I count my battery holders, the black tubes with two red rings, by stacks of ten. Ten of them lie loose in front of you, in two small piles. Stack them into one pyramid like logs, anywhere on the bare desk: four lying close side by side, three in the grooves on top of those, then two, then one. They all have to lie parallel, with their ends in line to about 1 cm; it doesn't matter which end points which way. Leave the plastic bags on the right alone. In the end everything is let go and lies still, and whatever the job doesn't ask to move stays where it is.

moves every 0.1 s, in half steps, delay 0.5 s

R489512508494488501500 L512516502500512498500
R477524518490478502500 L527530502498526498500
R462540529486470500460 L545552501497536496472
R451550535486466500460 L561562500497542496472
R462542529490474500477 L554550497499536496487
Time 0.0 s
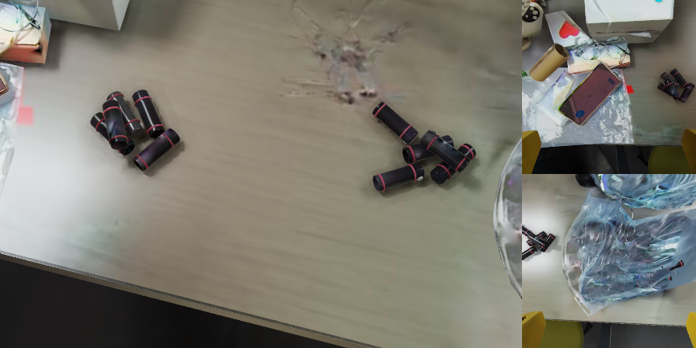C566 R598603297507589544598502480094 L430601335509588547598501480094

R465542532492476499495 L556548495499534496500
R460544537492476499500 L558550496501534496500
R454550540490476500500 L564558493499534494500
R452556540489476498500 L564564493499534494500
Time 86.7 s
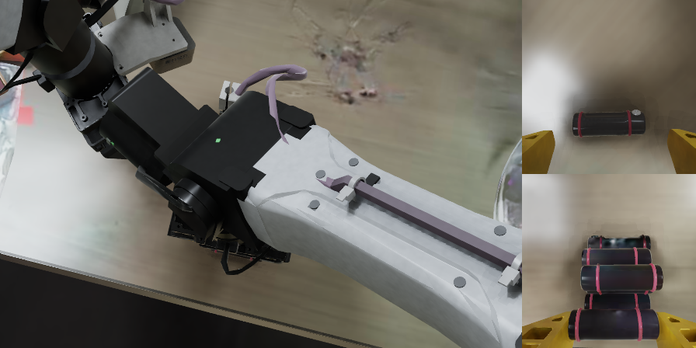C566 R502662307505597526598500480050 L471669340521597513553500415075

R505524505 L501518504
R505524505495502497490 L500514502
R505522505 L500508500
R505524505495502497490 L500504500
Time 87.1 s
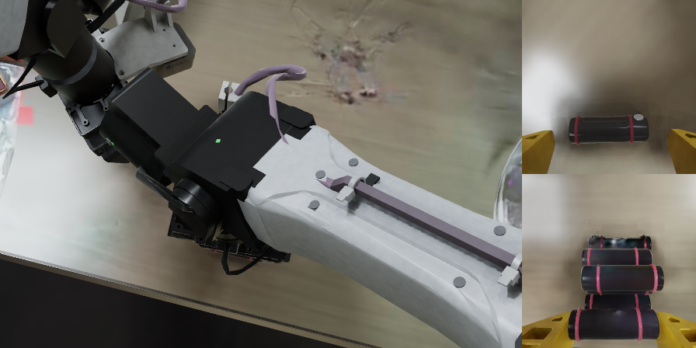C566 R502662307505597526598500481050 L471671340521597513553500415075

R505524505495502495490 L500504502
R505524503495502495490 L500504502
R505520503 L500502502
R503508504 L500504500
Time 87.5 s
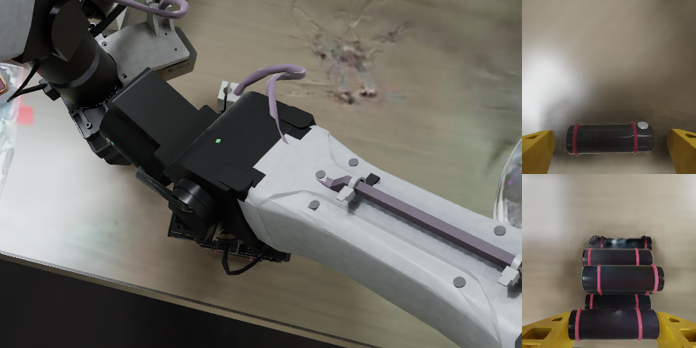C566 R502662308505597526598500481050 L471673341521597513553500415075

R501498504
R498498502
R496498501
R496498501
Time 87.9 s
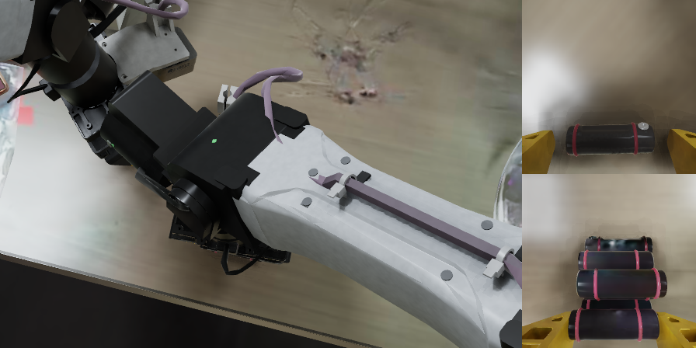C566 R502665308507597524598498481050 L471673341521597513553500415075

R496498501
R498496500
hold
hold
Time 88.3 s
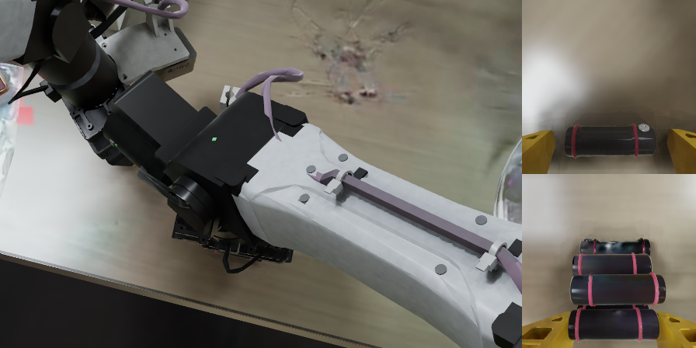C566 R503665308507597524598498480050 L471674341521597513554499416075

hold
hold
R498498500500500502534 L500500500500500500469
R498498500500500502534 L500500500500500500469
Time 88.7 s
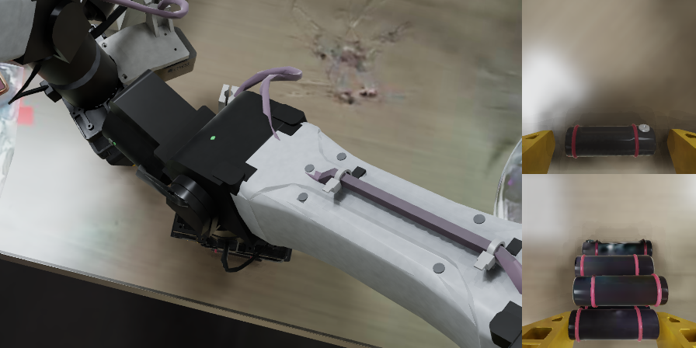C566 R502665308507597524598498480050 L471674341521597513554499416075

R500500498500500500520 L500500500500500500485
L500500500500500500493
L500500500500500500493
L500500500500500500493
R496494503 L503494504
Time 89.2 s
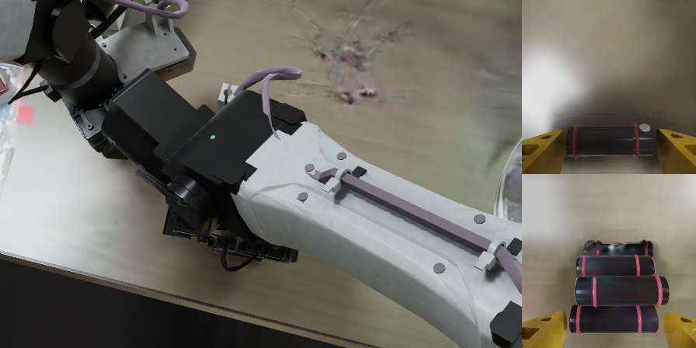C566 R502665308507597524598498480083 L471674341521597513554500416050

R495490505 L505490507
R491476508 L506476511502492500490
R491470508 L509460515502484500490
R493456507 L509436519504470499504
R495444505 L512414524508458497500
R520448509 L521404517512458496490
R542456511504500501500 L530398509513462494490
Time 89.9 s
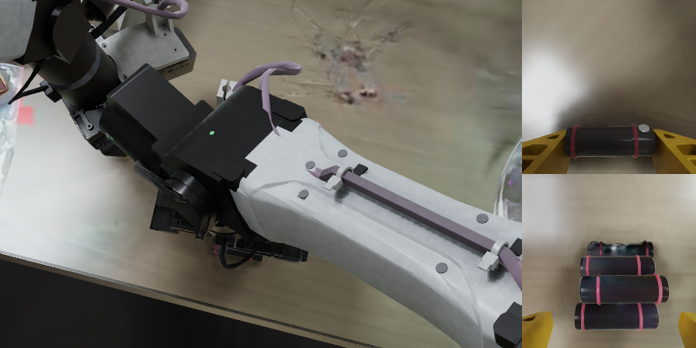C566 R502663309506597524598498480083 L471674341521597513555499416050

R571460512504500501492 L538408496513470494504
R589454509507500503492 L540422487513474494500
R588456505506498501500 L541432481511476494490
R584466506506496501500 L544436474511476494490
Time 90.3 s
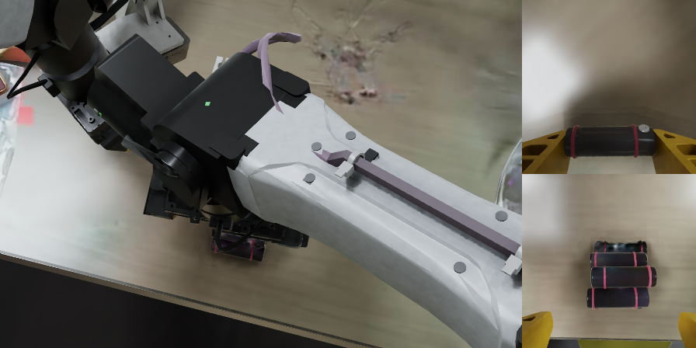C566 R501655309507597524598498480083 L470670340515598511566498425050

R584474506504494501500 L550436469511478494504
R590478507504496501500 L555436464513478494500
R565480503504494501500 L543442479513480494490
R561480502504494501500 L544446474513480492490
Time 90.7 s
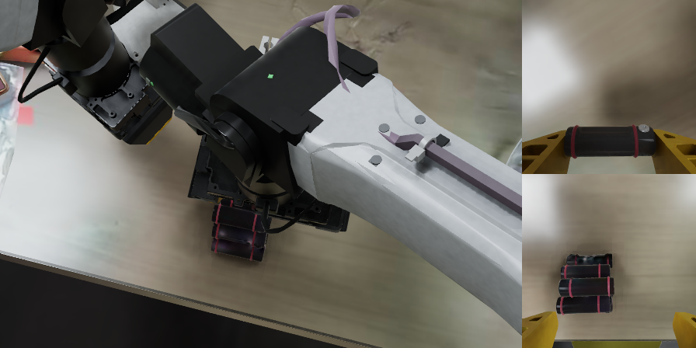C566 R512651312508597524598497478076 L474661336514598514576499435050

R563484502502492502500 L549448465511478492504
R580484503502494502500 L560446449511478492500
R559484500505494503500 L547450468511482492490
R553484499505494503500 L548450470511478492490
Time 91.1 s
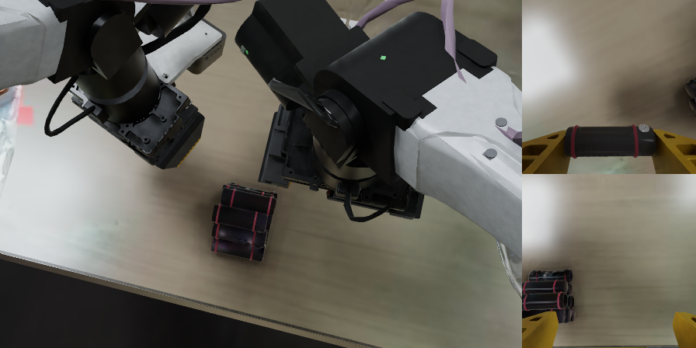C566 R526647314509596525597497477076 L481658328511598515581500441050

R553488499505494503500 L551452463511478492504
R563488500503494504500 L559454454511478492500
R563488500505494503500 L557462454511474492490
R553488499505494503500 L551470463509470492490
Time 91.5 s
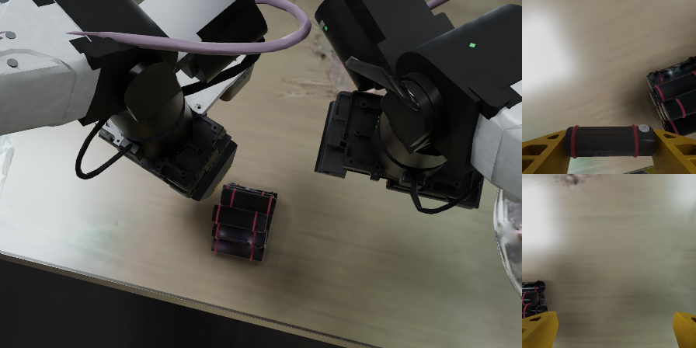C566 R537645315510596526597497477076 L488656320509598516584501446050

R538490496504494501500 L540478475507474495504
R528494495504494501500 L527492491505472495500
R524496496505494503500 L520500501505472495490
R521496494505496503500 L516504510507472495490
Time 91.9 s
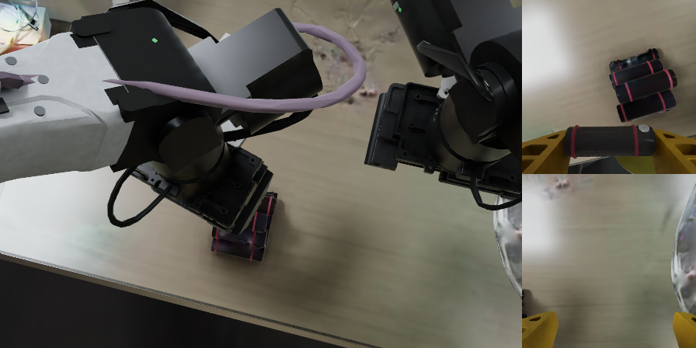C566 R547643317509596527597497476076 L495653311508598519588502453050

R515496493505496503500 L516504511507474495504
R507496493505496503500 L512504510506478497500
R503496493 L508504511506484499490
R503496491 L510504512506488497490
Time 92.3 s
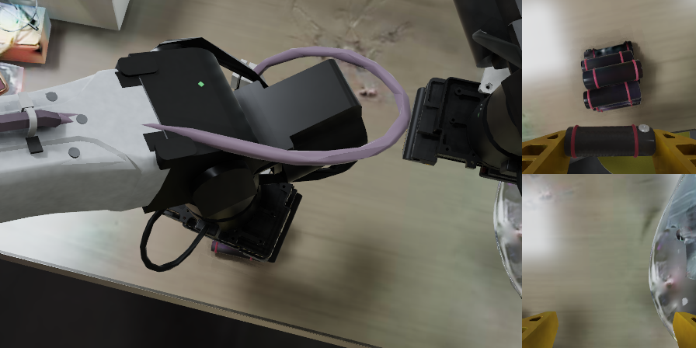C566 R554642318509595529597497477076 L500653306507598521593502463050

R501498492 L510502512506490497504
R501498494 L506504513504490499500
R501498494 L502502510504492501490
R501496494 L504498510504496499490
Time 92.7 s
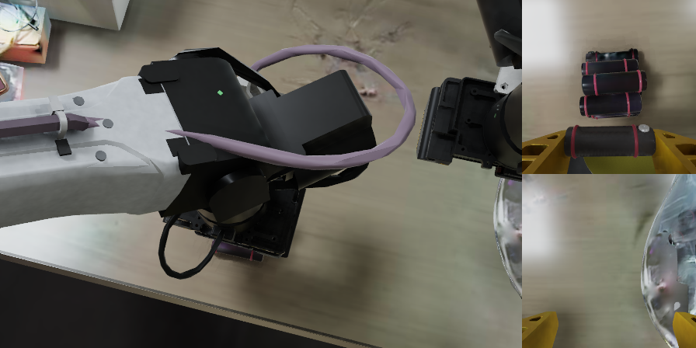C566 R556642318509595530597497478076 L501656307505597522597501475050

R499498496 L505492507506498499504
L505492505
L503492506504498499490
L501492508
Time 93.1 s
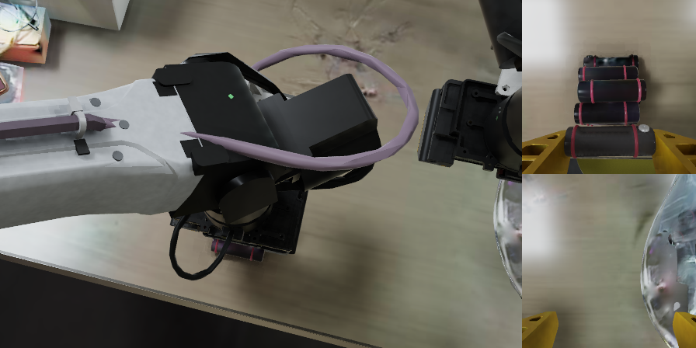C566 R557642318509595531598498478076 L502658308504597523598501480050

L503492506
L505492503
L505492503
L505492503
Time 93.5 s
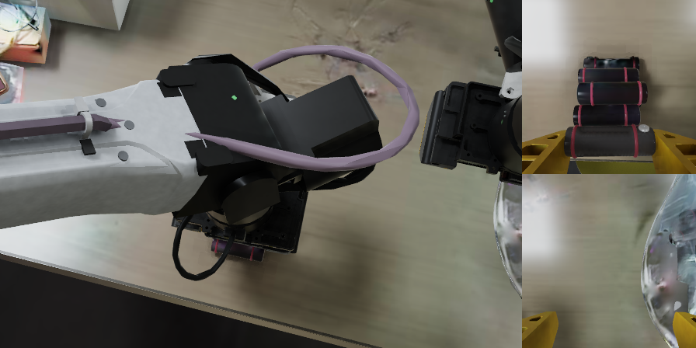C566 R557642317507595531598499479076 L502658308504597523598501481050

L505494503
L504496501
hold
hold
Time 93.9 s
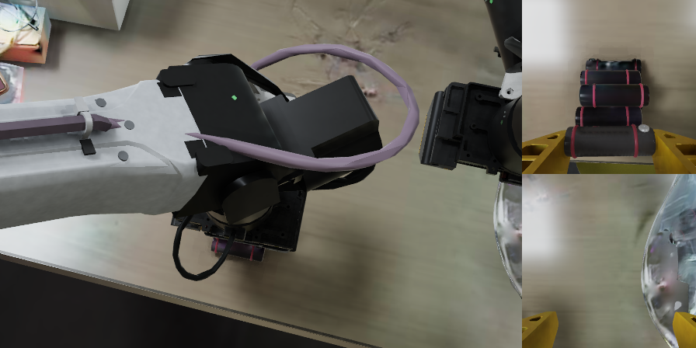C566 R557642317507595531598499479076 L502658308503597524598501482050

hold
L498500498500500500504
L496506503500502500490
L495512505500502500493
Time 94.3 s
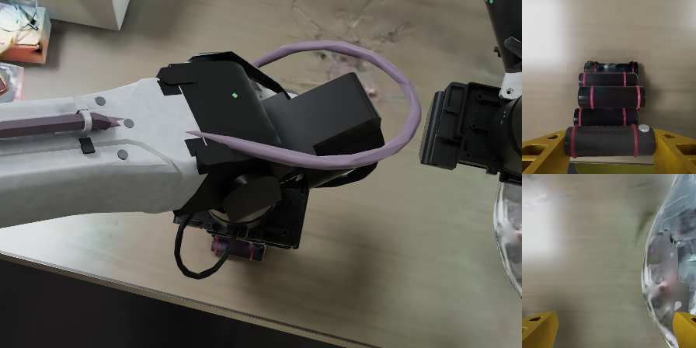C566 R557642317507595531598499479076 L503657309504597525598501482050

L495516505500502500493
L494520503498502502493
L490526502
L488528504497502505490
L487526506
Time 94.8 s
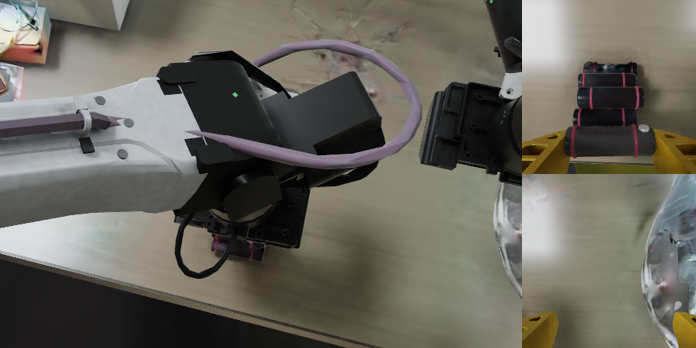C566 R557642317507595531598499479076 L503657309504597525598500482050

L485524507497502505490
L485524505497502507504
L484522501497504507490
L486520500497504505493
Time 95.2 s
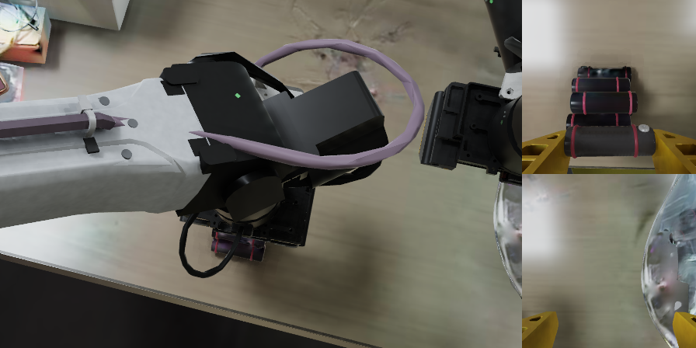C566 R557642317507595531598499479076 L504658310506596526598499482050

L486516500499502504493
L486516500497502505493
L486518498
L488514498
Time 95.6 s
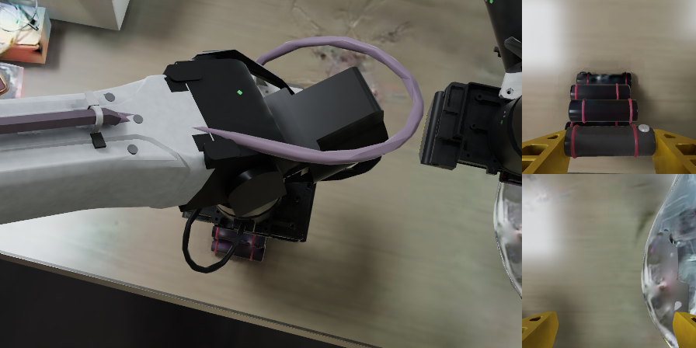C566 R557642317507595531598499479076 L505659311506596526598499482050

L491510497
L498506498
hold
hold
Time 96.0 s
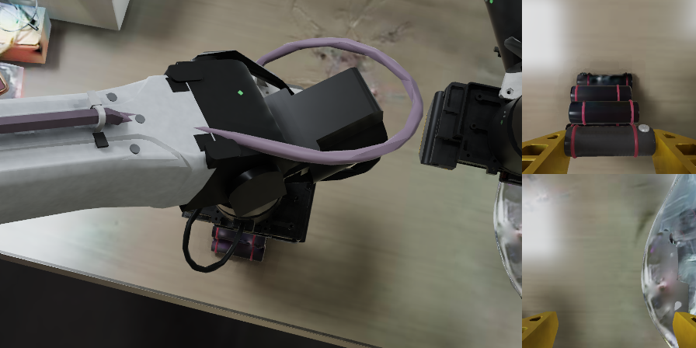C566 R557642317507595531598499479076 L504659311505596526598500481050

hold
hold
hold
L500500498500500500534
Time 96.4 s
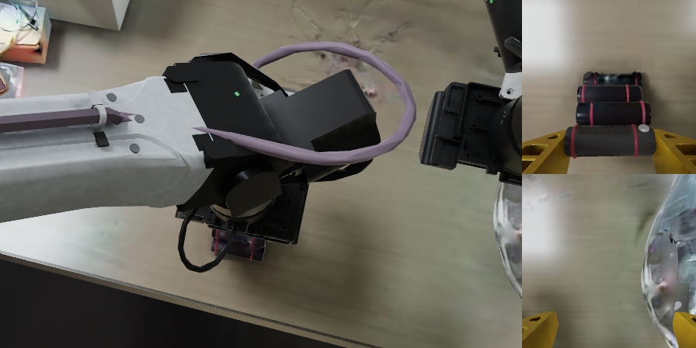C566 R557642317507595531598499479076 L503661311504597525598501481050

L500500500500500500534
L500500500500500500520
hold
hold
hold
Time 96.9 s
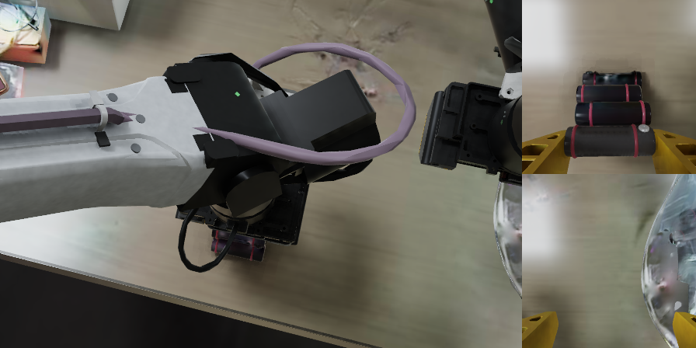C566 R557642317507595531598499479076 L503661311504597525598501480057

L502494502
L507490505
L509476507
L513460508
L520434511503500495500
L522418510505500493500
L510418488511500492500
L502418465516500489500
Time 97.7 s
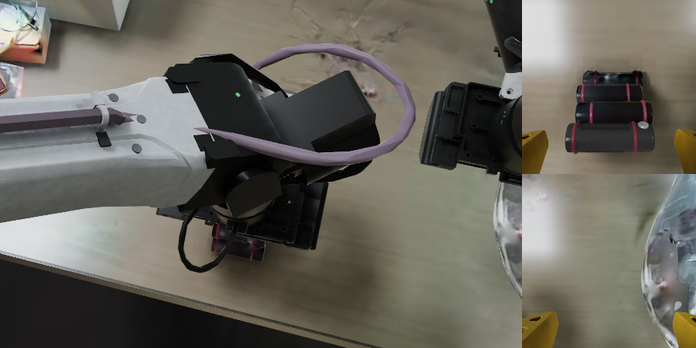C566 R557642317507595531598499479076 L502661311503597524598502480084

L495430460518498489492
L498440466518498489492
L490464477515496493500
L487478482514496498500
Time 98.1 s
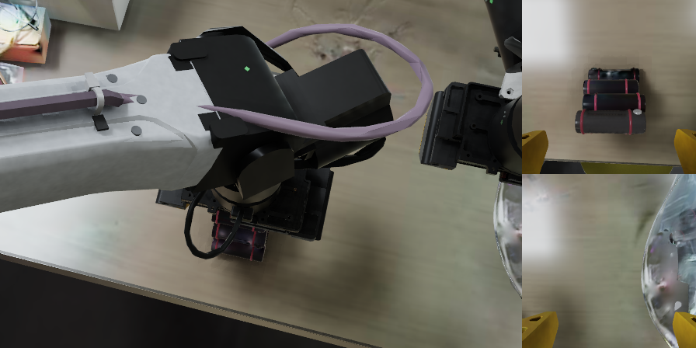C566 R557642317507595531598499479076 L503654311501597523598504481084

L489478482512496496500
L491472481513496494500
L493470483513496494500
L494472487515498493500
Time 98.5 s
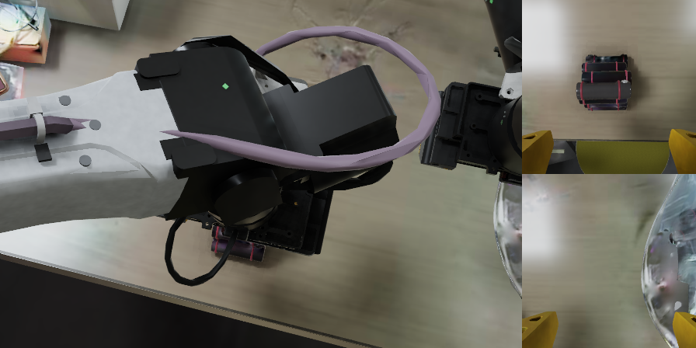C566 R557642317507595531598499479076 L503647306505596528598501480077

L495474493517498493500
L495476497513498494500
L498476500511498494500
L500476500509498494500
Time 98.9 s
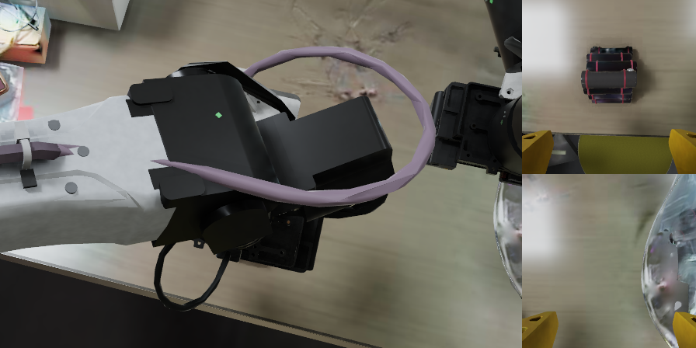C566 R557642317507595531598499479076 L501647303504595531598502480077

L500478498509498494500
L500478498509498494500
L500482498507498495500
L498488500
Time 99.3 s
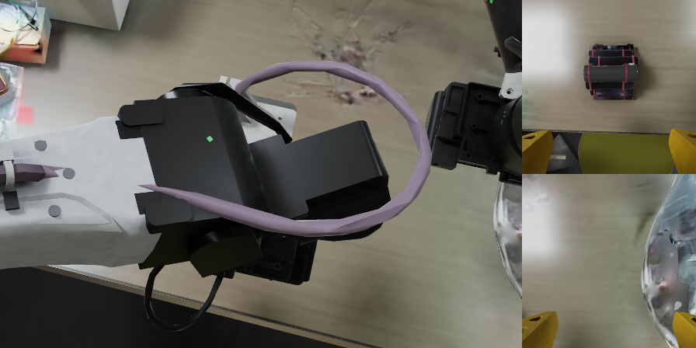C566 R557642317507595531598499479076 L501646302504594534598503480077

L498496500
hold
hold
hold
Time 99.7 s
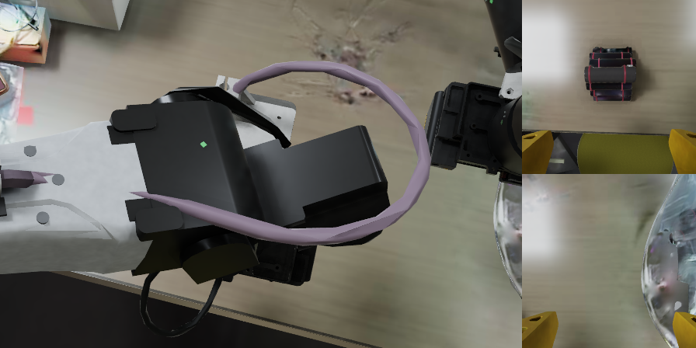C566 R557642317507595531598499479076 L501644301506593537598501481077

hold
hold
hold
hold
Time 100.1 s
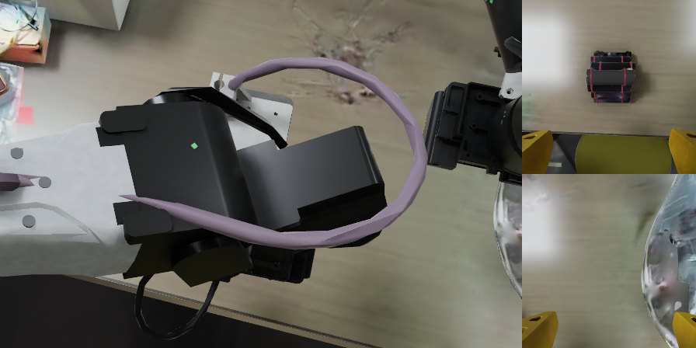C566 R557642317507595531598499479076 L501643302506592539598501482077

hold
hold
hold
hold
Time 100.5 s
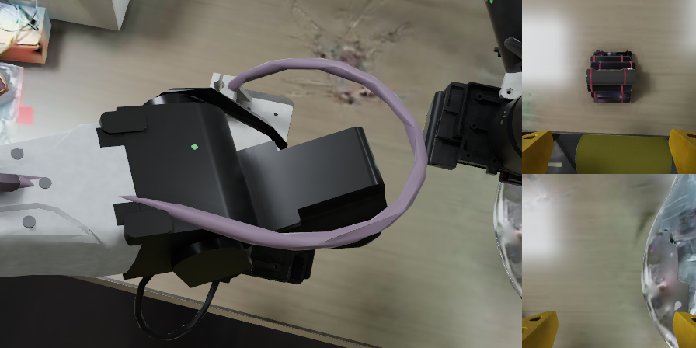C566 R557642317507595531598499479076 L501644301506592539598501482077

hold
hold
hold
hold
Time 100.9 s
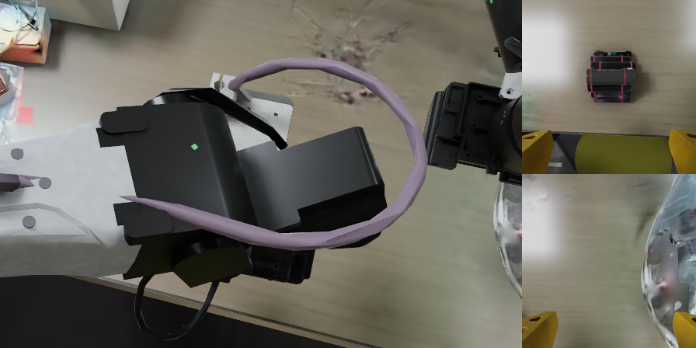C566 R557642317507595531598499479076 L501644301506592539598501482077

done
